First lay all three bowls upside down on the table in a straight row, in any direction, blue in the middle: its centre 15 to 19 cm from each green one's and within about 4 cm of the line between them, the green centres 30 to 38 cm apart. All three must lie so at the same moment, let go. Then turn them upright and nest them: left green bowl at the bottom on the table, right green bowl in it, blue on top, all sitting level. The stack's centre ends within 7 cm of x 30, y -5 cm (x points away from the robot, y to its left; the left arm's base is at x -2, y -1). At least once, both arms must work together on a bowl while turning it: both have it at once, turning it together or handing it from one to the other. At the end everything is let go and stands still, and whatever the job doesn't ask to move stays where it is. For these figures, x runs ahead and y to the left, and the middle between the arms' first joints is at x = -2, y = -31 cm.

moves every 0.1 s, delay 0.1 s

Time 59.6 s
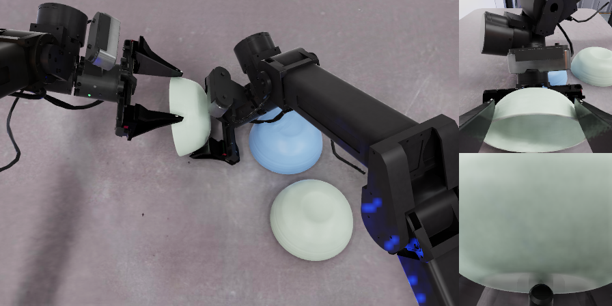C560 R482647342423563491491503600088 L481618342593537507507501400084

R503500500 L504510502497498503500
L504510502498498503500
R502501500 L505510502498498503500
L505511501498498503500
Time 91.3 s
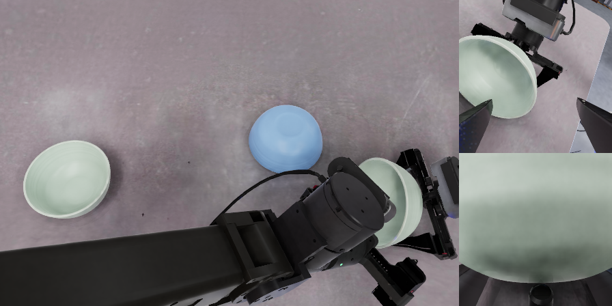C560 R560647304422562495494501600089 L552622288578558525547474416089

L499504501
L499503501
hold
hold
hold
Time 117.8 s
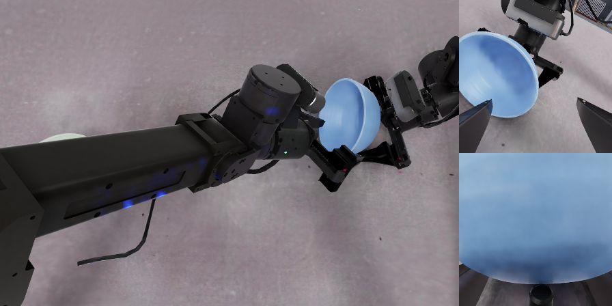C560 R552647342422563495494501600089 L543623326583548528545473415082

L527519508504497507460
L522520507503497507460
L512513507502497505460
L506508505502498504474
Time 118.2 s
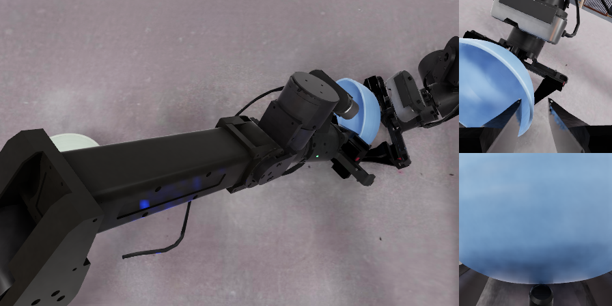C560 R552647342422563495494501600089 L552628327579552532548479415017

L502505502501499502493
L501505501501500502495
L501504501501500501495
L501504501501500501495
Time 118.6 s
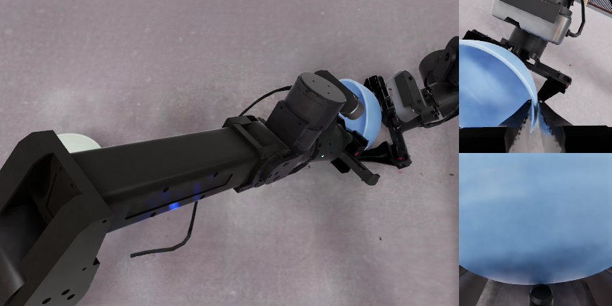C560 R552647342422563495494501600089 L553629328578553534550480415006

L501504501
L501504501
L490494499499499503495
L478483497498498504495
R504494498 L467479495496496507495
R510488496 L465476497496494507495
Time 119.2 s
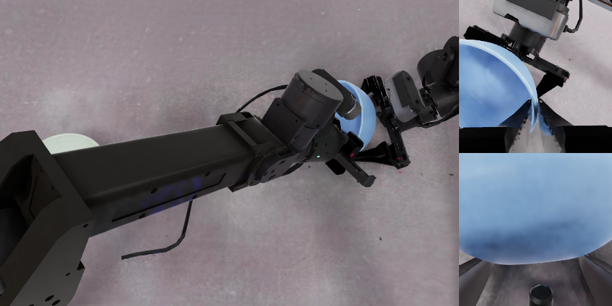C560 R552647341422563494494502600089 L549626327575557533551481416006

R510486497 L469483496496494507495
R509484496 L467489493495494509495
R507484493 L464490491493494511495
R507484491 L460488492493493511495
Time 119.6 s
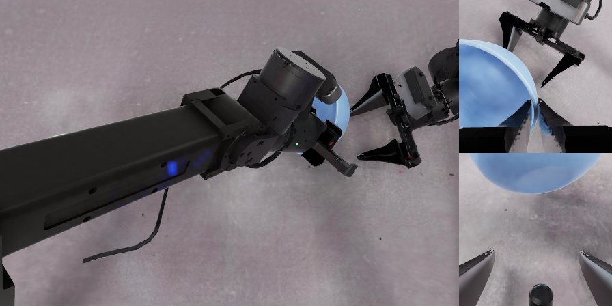C560 R555642340422562494495503600089 L537620325567566535559483421006

R506490494 L473491496496495507495
R505491492 L473493496496494507495
R504489488 L467495493494493509495
R505485486 L460491491493492510495
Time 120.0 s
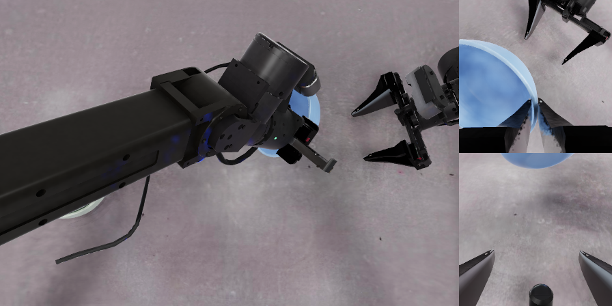C560 R556638337422562494495503600089 L526618323556575534565485426006

R505490491 L472493495496495507495
R503496496 L472496494496495507495
R502500499 L467495492494494509495
R502500499 L459493491494492511495
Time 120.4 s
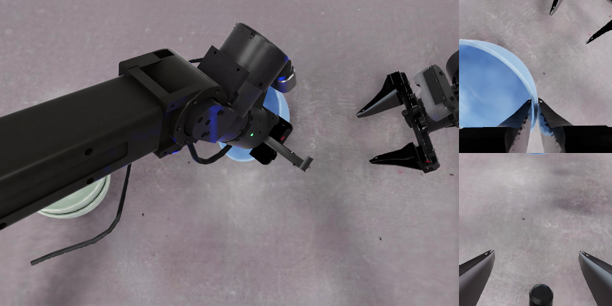C560 R556635334422562495495502600089 L515616321545583533571488431006

R502499499 L471495495496494507495
R502499499 L471495494496494507495
R502499499 L467494492494494509495
L459493490494492511495
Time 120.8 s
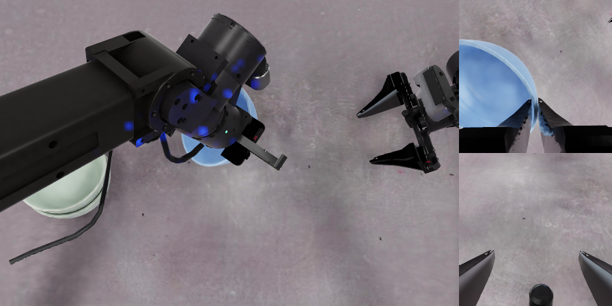C560 R556635334422562494495502600089 L503615319533589530577493437006

L470494494496494507495
L471494493496494507495
L466494491495494509495
L458492490494492511495
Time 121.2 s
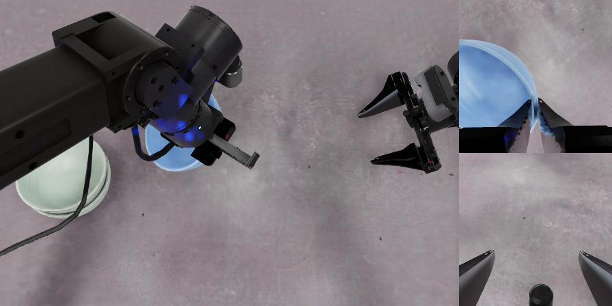C560 R557635334422562495495502600089 L492614317521594526582498442006

L470493494496494508495
L471496492496494508495
L466496490495494509495
L458495489494492511495
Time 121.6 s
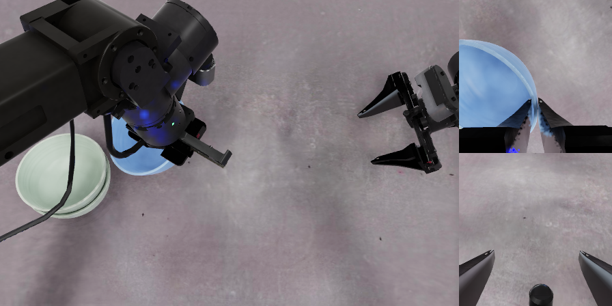C560 R557635334422562495495502600089 L480613315509597521585504448006

L469496492496494509495
L471498491495495509495
L466499490494494509495
L460500489494493511495
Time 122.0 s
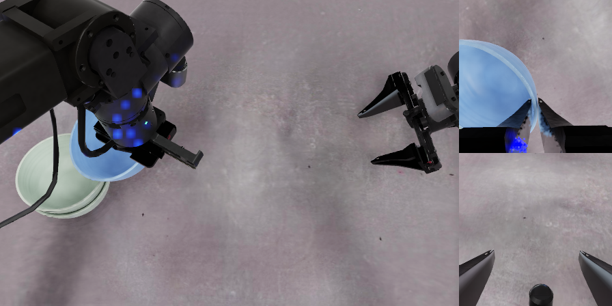C560 R557635334422562495495502600089 L469613313497599515588510453006

L470499491496495509495
L476500491496496507495
L477501492496496506495
L476501492497496507495
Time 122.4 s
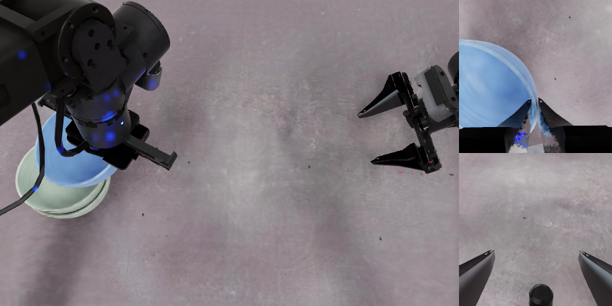C560 R557635334422562495495502600089 L459614311487599510589516458006

L479500492497497506495
L483499493498497505495
L486498493498498505495
L487498494498498505495
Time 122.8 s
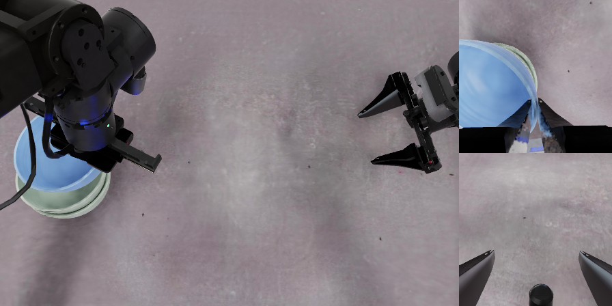C560 R557635334422562495495502600089 L454615310481598507590520461006

L487498494498498504495
L487499494498498504495
L486500493498498504495
L489498494498498503495
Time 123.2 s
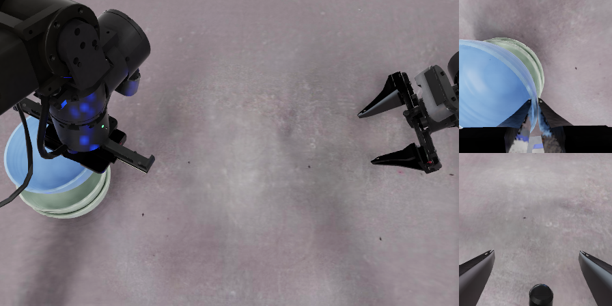C560 R557635334422562495495502600089 L451616310478597505590522462006

L493497495
L495496496
L495496496
L495496496
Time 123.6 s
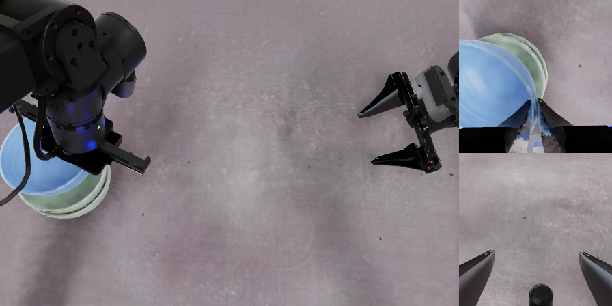C560 R557635334422562495495502600089 L449616310477597504590522463006

L495496496
L496497498
L498498499
hold
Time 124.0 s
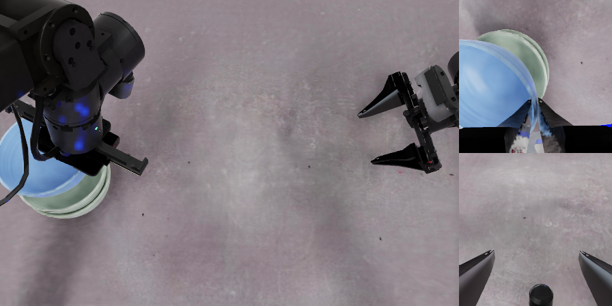C560 R557635334422562495495502600089 L449616309476597503590523462006

hold
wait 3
L500508500498500503495
L500515501495500505495
L500515501495500504495
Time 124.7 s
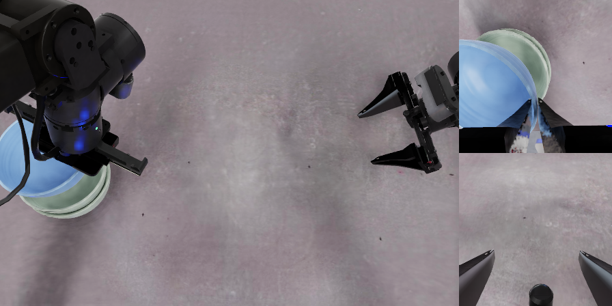C560 R557635334422562495495502600089 L448617309474597502589525463006

L501513500497501503495
L501511500498501502495
L501512500497500502495
L501510499
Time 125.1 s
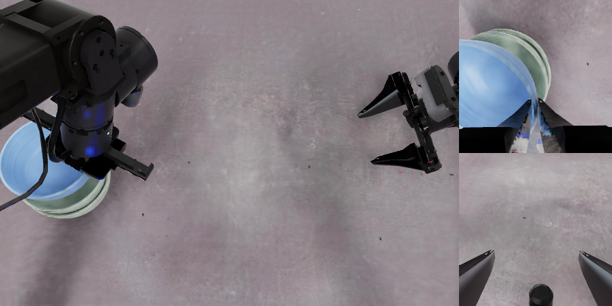C560 R557635334422562495495502600089 L448621309470596499588527462006

L501509499
L500510499
L500511499
L501509500
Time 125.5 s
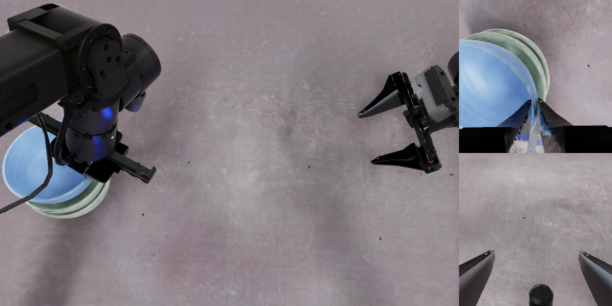C560 R557635334422562495495502600089 L448624309470595497588527462006

L501506500
L500504499
L500504498
L500503499
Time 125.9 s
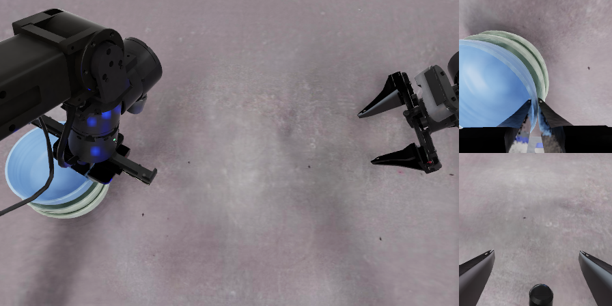C560 R557635334422562495495502600089 L448625309470595498588527462006

L500503499
L500502499
hold
hold
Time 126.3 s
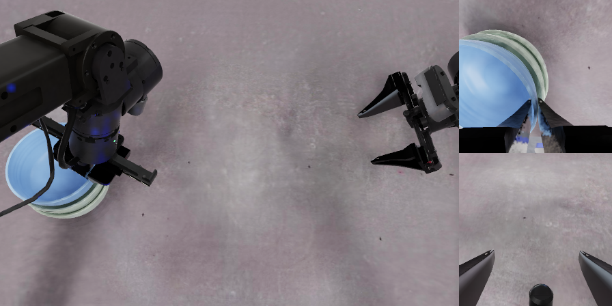C560 R557635334422562495495502600089 L448626309470595497588527462006

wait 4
L500500500500501500540
L500500500500501500540
L501500500500500500540
L501500500500500500540
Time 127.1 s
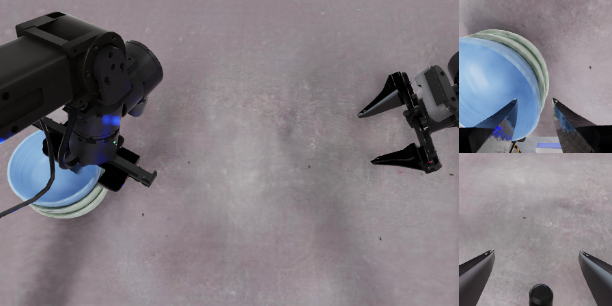C560 R557635334422562495495502600089 L448626309469595497588528461043

L501500500500500500539
L501500500500500500524
L500500500500500500508
hold
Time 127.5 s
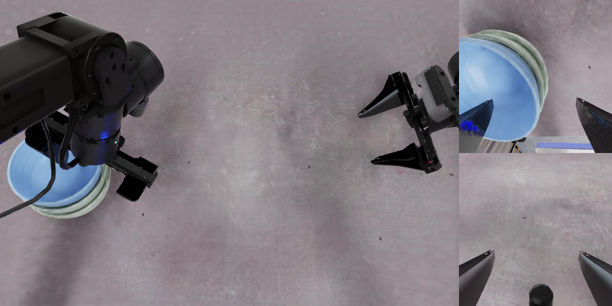C560 R557635334422562495495502600089 L448626309469595497588528461088

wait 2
L501488500
L502475500
L504469499501500499500
L504469496502500499500
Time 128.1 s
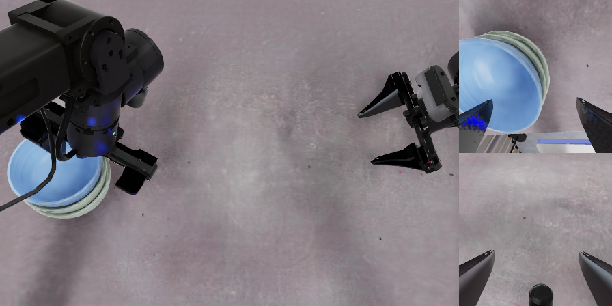C560 R557635334422562495495502600089 L449620310469595498588528461088

L507472494507499496500
L510474492512499494500
L513475492516500492500
L514477492518500491500
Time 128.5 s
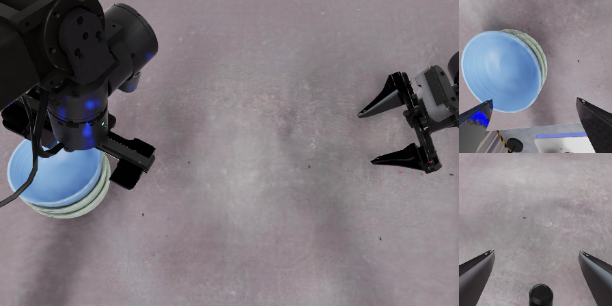C560 R557635334422562495495502600089 L452609307475596508589527464088

L509487497512499494500
L504495501505499497500
L501501502
hold
